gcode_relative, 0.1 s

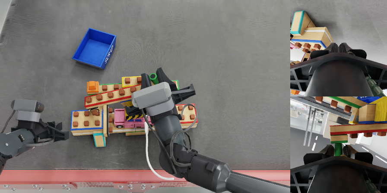R 347 -56 270, 98 16 -12, -19 94 -28, 18. L 298 223 84, 57 -30 -77, 21 95 -22, 0. Camera -6 -4 840, 46 -5 -88, -4 -100 3

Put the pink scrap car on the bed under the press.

T1 G91 G1 X-0.2 Y0.2 Z-0.7 A-0.2 B-0.1 C-0.1 S15.9
T2 G91 G1 X0.0 Y0.0 Z0.0 A-0.1 B-0.1 C0.1 S0.0
